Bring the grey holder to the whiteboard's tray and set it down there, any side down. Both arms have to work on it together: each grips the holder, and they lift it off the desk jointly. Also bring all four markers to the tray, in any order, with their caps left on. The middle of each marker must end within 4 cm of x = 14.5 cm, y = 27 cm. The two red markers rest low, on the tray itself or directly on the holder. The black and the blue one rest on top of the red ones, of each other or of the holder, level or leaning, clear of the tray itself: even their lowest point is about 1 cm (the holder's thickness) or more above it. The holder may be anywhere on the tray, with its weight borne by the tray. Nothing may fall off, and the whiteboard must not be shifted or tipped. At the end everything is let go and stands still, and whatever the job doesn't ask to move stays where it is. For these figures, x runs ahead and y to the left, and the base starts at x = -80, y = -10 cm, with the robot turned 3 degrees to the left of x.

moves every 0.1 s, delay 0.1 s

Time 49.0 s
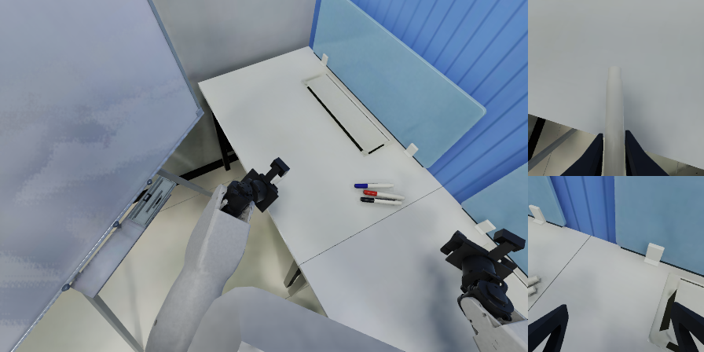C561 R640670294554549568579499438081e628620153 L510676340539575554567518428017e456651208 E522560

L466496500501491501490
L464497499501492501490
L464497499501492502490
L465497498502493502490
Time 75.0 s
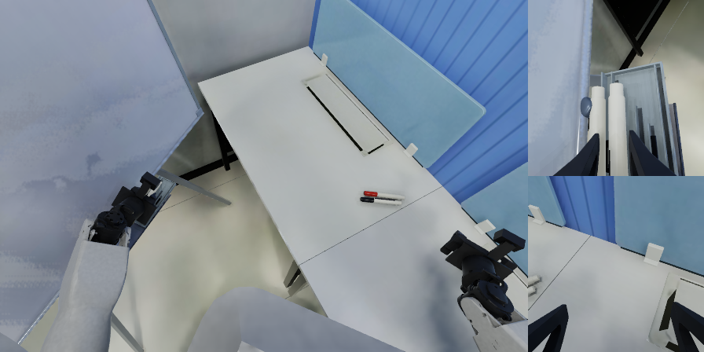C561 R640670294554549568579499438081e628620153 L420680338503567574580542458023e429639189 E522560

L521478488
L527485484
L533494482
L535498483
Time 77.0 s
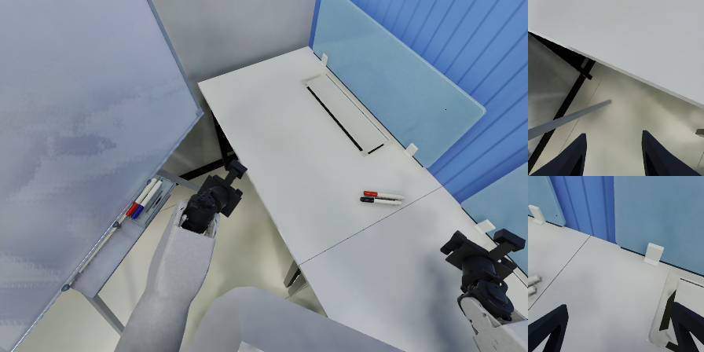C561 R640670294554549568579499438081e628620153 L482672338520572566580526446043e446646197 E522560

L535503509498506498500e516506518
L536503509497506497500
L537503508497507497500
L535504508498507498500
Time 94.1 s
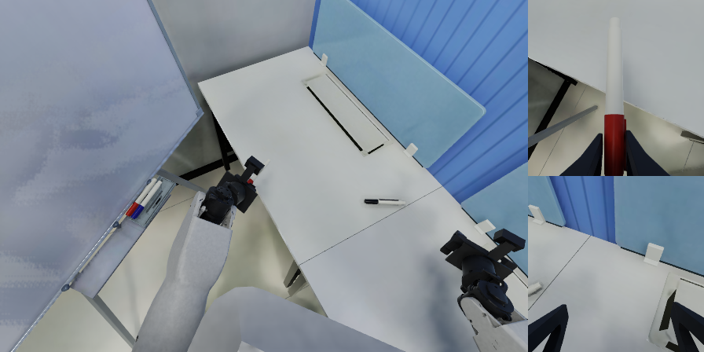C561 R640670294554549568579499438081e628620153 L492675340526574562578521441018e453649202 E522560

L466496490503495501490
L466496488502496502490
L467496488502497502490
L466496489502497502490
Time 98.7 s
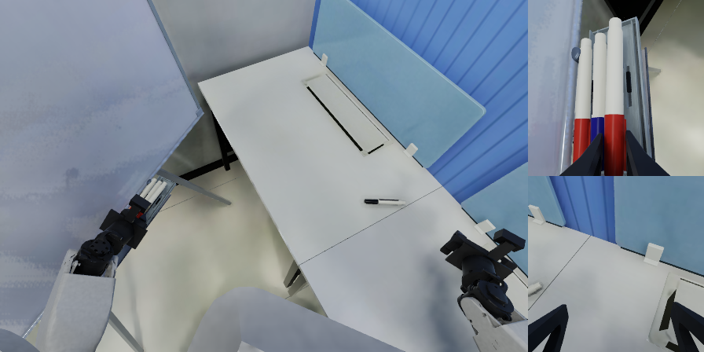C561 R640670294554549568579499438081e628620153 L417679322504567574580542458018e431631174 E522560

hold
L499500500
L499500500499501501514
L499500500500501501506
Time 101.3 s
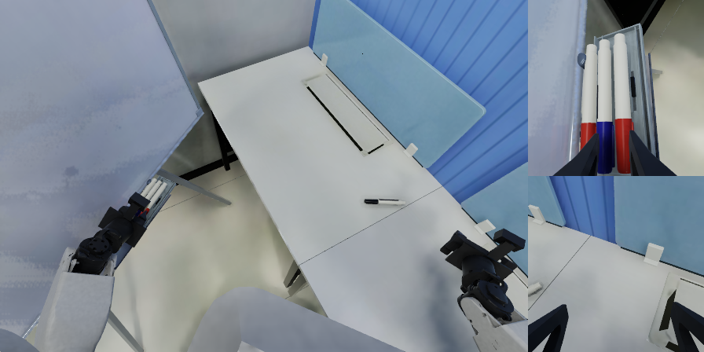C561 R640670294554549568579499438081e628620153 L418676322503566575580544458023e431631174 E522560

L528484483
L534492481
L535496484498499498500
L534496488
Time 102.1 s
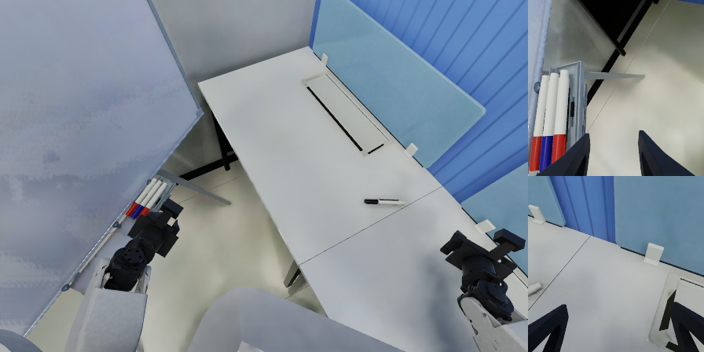C561 R640670294554549568579499438081e628620153 L443671314506569572581539456038e440628166 E522560

L532496516499501497500
L534496519499501496500
L534497519498501496500
L533498519498502497500e500516526
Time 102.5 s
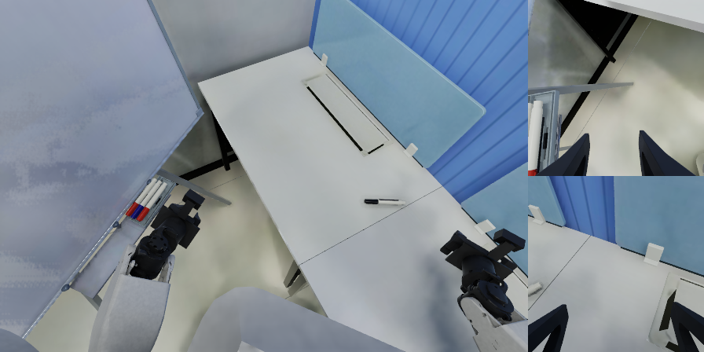C561 R640670294554549568579499438081e628620153 L456670319510570571582535454038e440632172 E522560

L534499519498502497500e500515526
L533499519498502497500
L533499518499502497500
L534499517499503497500
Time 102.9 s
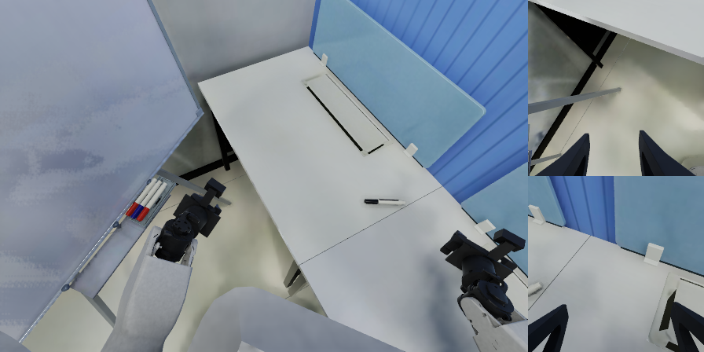C561 R640670294554549568579499438081e628620153 L469671326515572568582530451038e441639182 E522560

L535500515498503497500
L534500515498503497500
L535499515498504497500
L535500514498504497500
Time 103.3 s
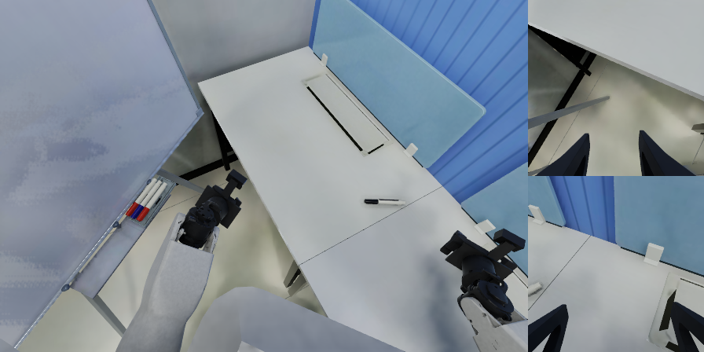C561 R640670294554549568579499438081e628620153 L483672331521573565581525446038e445644190 E522560

L535501514498504497500e517509522
L535501513498505497500e519509521
L536501512498505497500
L539501511498505497500
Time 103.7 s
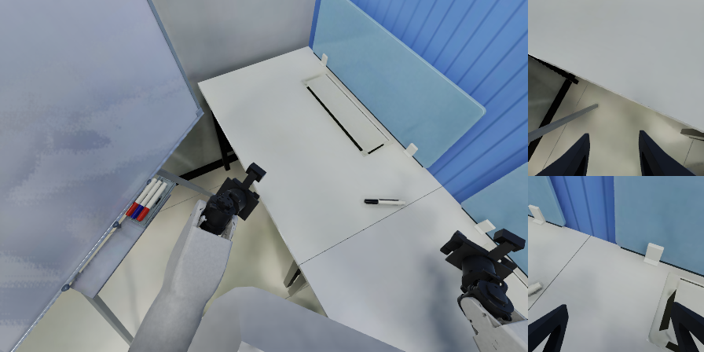C561 R640670294554549568579499438081e628620153 L496673336527574562577521440038e450647199 E522560

L537502510498505498500
L537502510498506498500
L537502509498507498500
L536502509499507498500e518504519
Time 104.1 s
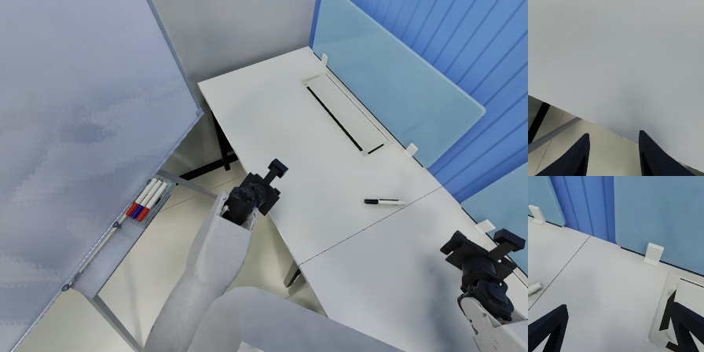C561 R640670294554549568579499438081e628620153 L512675338534575557573517434038e455650207 E522560

L535502509499507498500e519503518
L538503507499507498500
L541502505498508498500
L540502506499509498500
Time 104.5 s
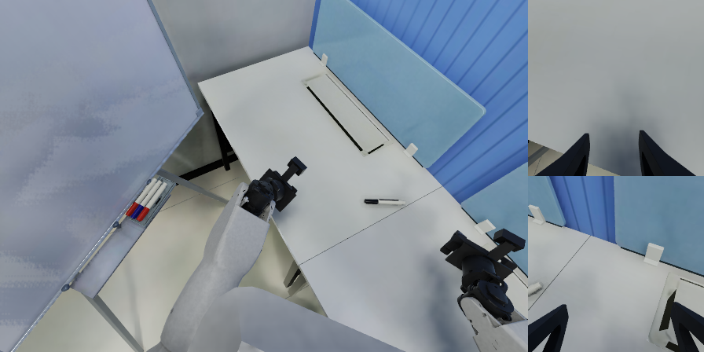C561 R640670294554549568579499438081e628620153 L525678341541576551566514426038e459652214 E522560

L537502507499509498500
L537503506499509498500e515501520
L536503504499509499500e516500519
L537503504499509499500
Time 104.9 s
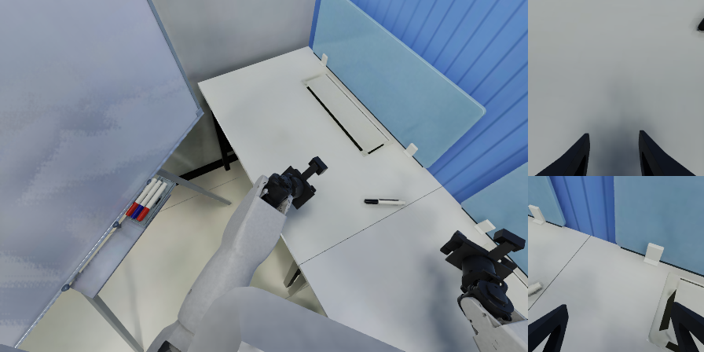C561 R640670294554549568579499438081e628620153 L539680342548576544557511419038e463653222 E522560

L542503501499510498500
L540503502499510498500
L538503501499510499500
L538504500499511499500
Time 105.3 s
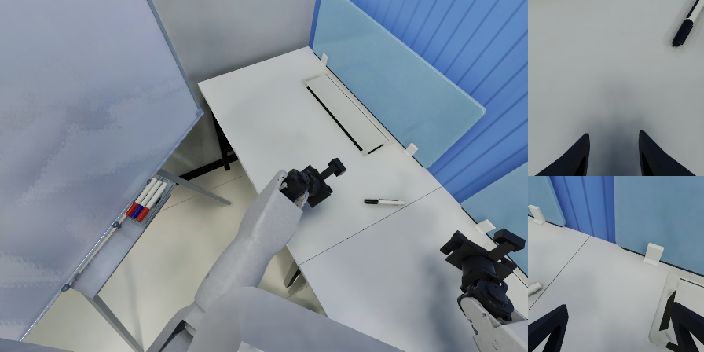C561 R640670294554549568579499438081e628620153 L554683342554576536546509412038e468653230 E522560

L538503501500511499500
L537504501500511499500
L538503500499511499500
L538504499499512499500
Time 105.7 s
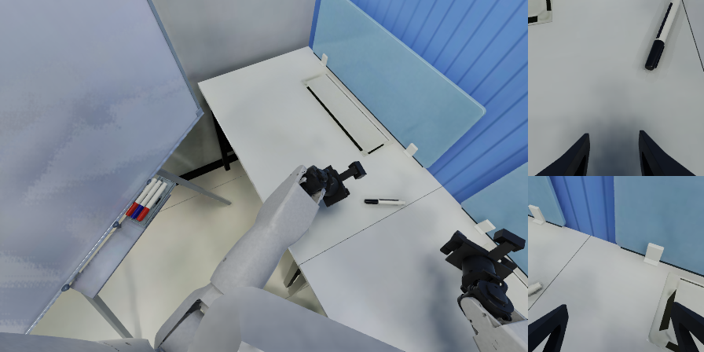C561 R640670294554549568579499438081e628620153 L568687341559576526532508406038e472652239 E522560

L538503501499511499500
L538503501499511499500
L539502500499511499500
L538501498499511498500
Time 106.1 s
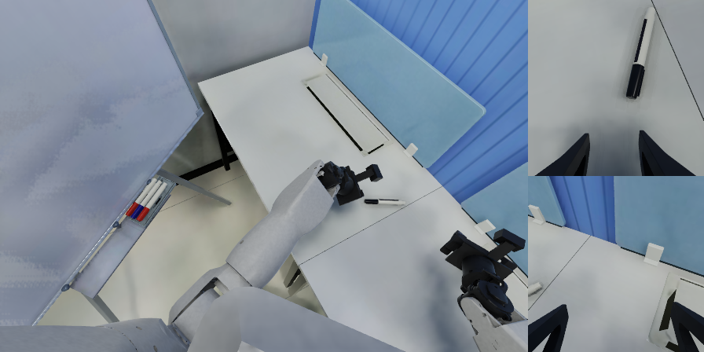C561 R640670294554549568579499438081e628620153 L581690341562576516517507402038e478651248 E522560

L527498500500507498500e506493523
L522498500500506499500e503493522
L518501501500506500500
L515503503500505500500
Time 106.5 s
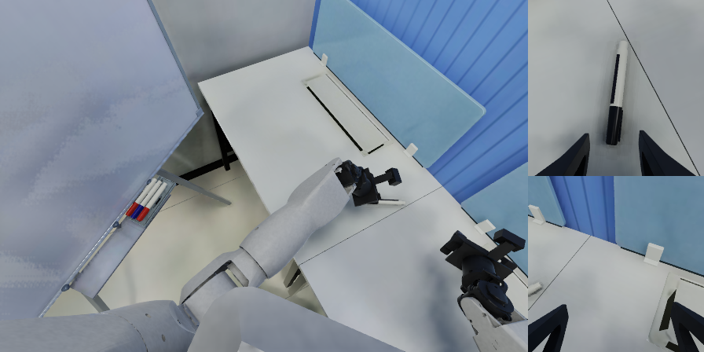C561 R640670294554549568579499438081e628620153 L594691338566575507505505400038e482648256 E522560

L515499502500504499500
L511498500e501495513
L511497498499503500500e500495513
L510498499
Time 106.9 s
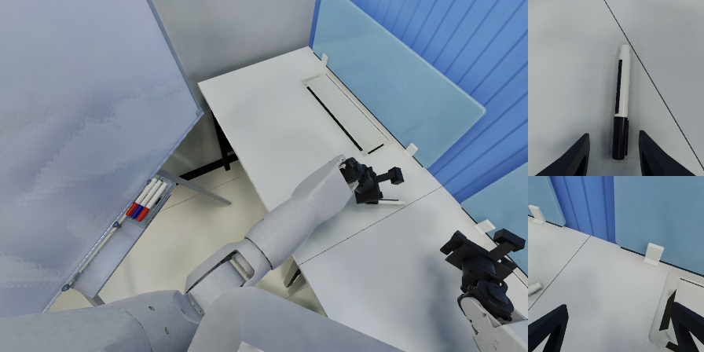C561 R640670294554549568579499438081e628620153 L598692338566575504500505400038e484647261 E522560

L507499502500502500500
L508499502
L509499500500503499500
L509498499e500495512
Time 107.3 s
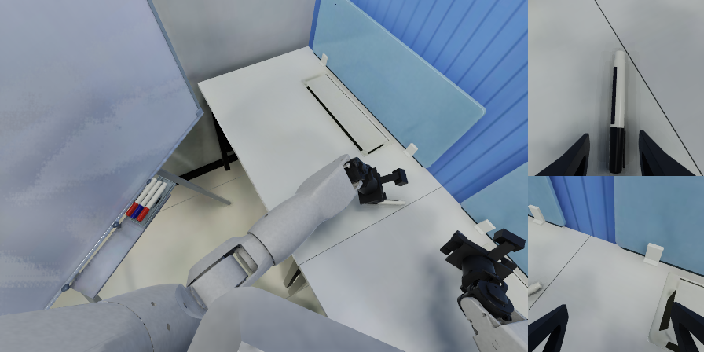C561 R640670294554549568579499438081e628620153 L600694339566575502498505400038e485646264 E522560

L507495500e498496510
L504495501
L500497502
L500498501
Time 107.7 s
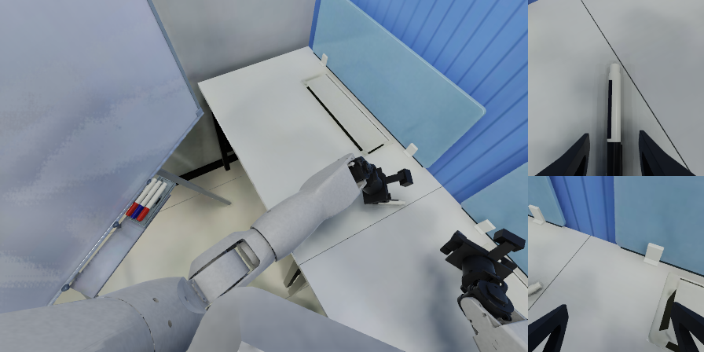C561 R640670294554549568579499438081e628620153 L603692338567574500495504400038e485645266 E522560

L500498501
L500498501
L500498501
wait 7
L504504500
L507510500
L510516499
L513514498
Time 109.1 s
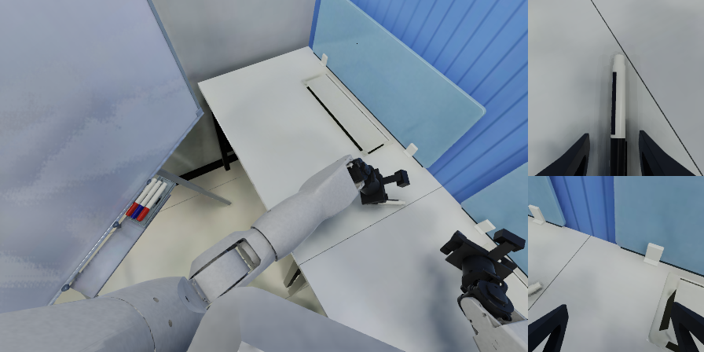C561 R640670294554549568579499438081e628620153 L602697339566575501496504400038e486644267 E522560

L511507498e505495507
L509505499e501495508
L507505501
L504507502
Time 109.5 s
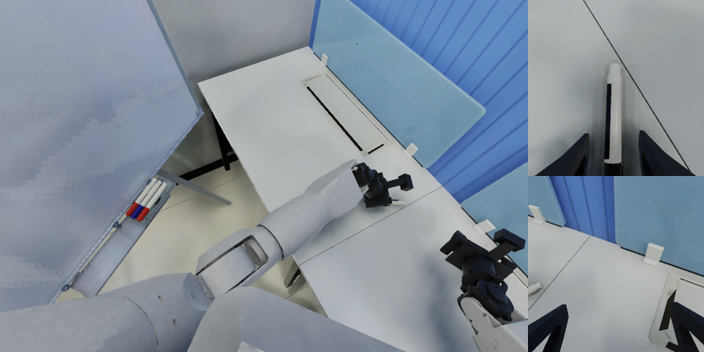C561 R640670294554549568579499438081e628620153 L607700338566575500496504400038e489643268 E522560

L504505499
L505503498
L507503497e500497506
L508503498e500496508
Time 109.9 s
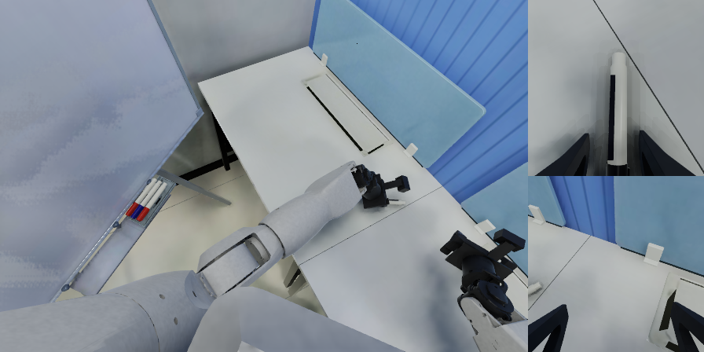C561 R640670294554549568579499438081e628620153 L607704339566575501497504400038e490642269 E522560

L505501500
L501501502
L501501500
L502500500501500500462
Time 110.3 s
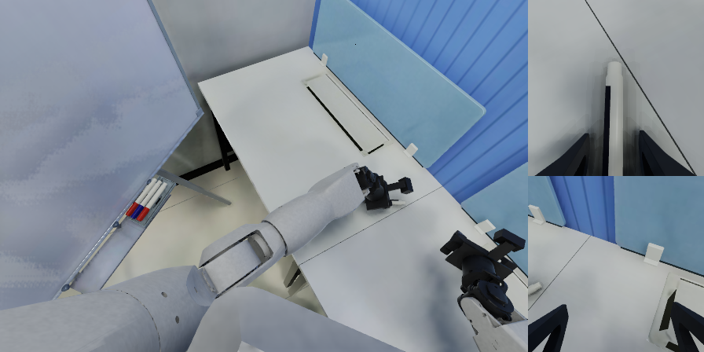C561 R640670294554549568579499438081e628620153 L609705338566575500496504400038e490642271 E522560

L502498499501500500462
L502497499500500499476
L501498499500501499484
L501498499500501500484e498498504
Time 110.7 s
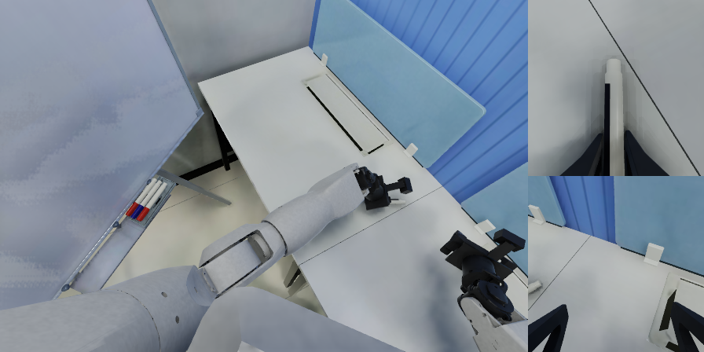C561 R640670294554549568579499438081e628620153 L609705338566575501496505400017e490642271 E522560

L501498499500500500484
L500498501
hold
hold
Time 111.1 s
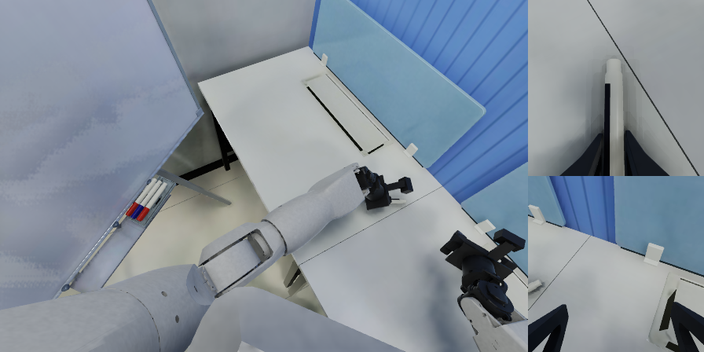C561 R640670294554549568579499438081e628620153 L609705339566575501496505400017e490641271 E522560

hold
L498491500
L496483500
L491473500500499499490
L485470499500498500490
L476475499500495500490
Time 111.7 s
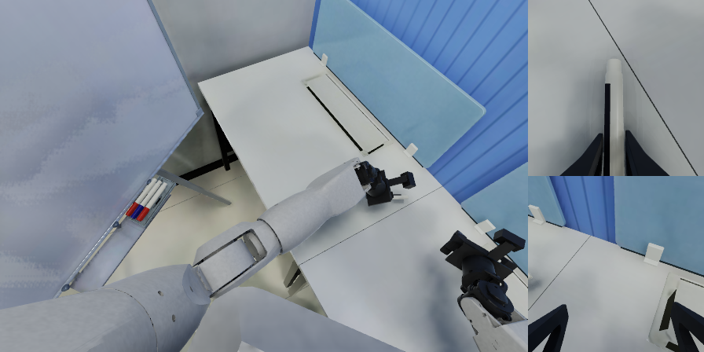C561 R640670294554549568579499438081e628620153 L608699340566575503497506400017e487642271 E522560

L468484499500493501490
L462491500500491501490e467511484
L461495500501490501490
L461495500501489500490
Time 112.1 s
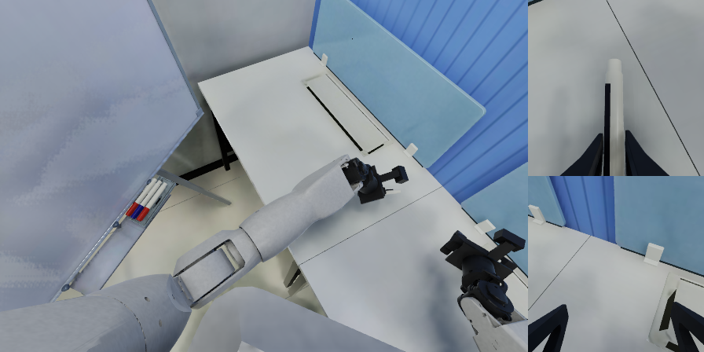C561 R640670294554549568579499438081e628620153 L598690339565575508505506400017e477646268 E522560

L462495499500490500490
L464495497500490500490
L464494498500490501490
L464493498500490501490
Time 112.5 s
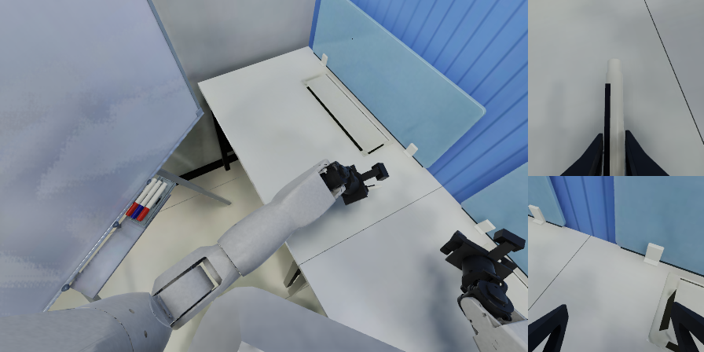C561 R640670294554549568579499438081e628620153 L583687341563575519520508402017e467650259 E522560

L464494499500490500490
L463494499501489500490e488505468
L463495498500490500490e491504467
L465495496500490501490
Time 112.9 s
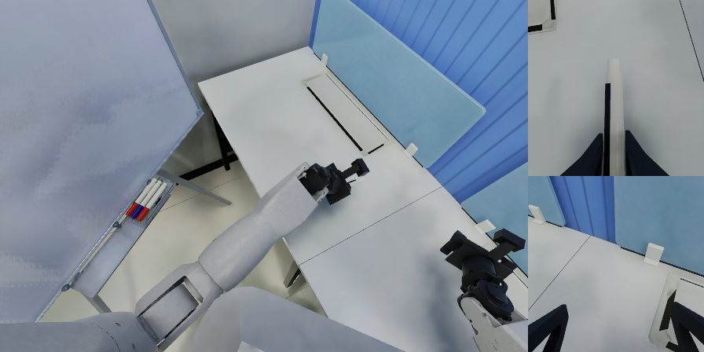C561 R640670294554549568579499438081e628620153 L566684343559575530536509407017e459652249 E522560

L469493495500490500490
L467492497501491500490
L465492498501491500490
L464494498501491501490e498500470
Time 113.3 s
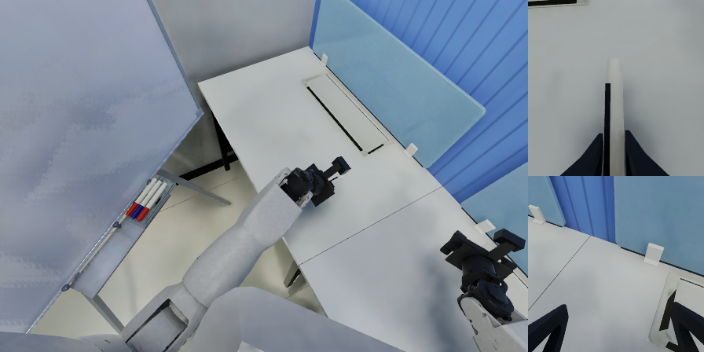C561 R640670294554549568579499438081e628620153 L553681343554575539549510413017e455653238 E522560

L465495497500491501490e502499468
L467495495500491500490
L470493494500492499490
L467494495500492500490
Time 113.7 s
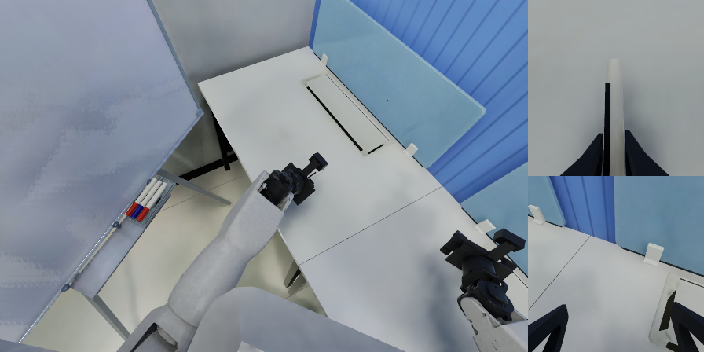C561 R640670294554549568579499438081e628620153 L537679344547575547559513420017e453653228 E522560

L463496497500492501490
L464495497501492501490e504496473
L466495496501493501490e507496472
L467495494501493500490
